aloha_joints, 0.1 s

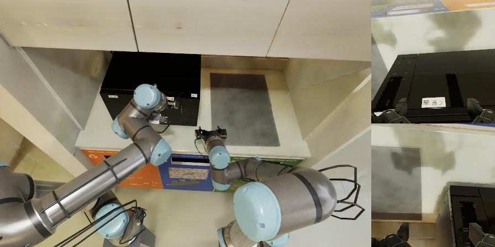R joints 107 -84 144 -203 -100 8, 459 -71 183, 81 7 -59, -9 100 0, 88. L joints 45 -110 119 -126 -69 -35, 478 150 340, 55 -5 -83, 9 100 0, 88. Camera -112 35 1095, 54 1 -84, 5 -100 2
[0.786, -1.913, 2.070, -2.206, -1.208, -0.603, 1.00, 1.875, -1.469, 2.519, -3.549, -1.749, 0.132, 1.00]

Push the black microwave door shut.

done
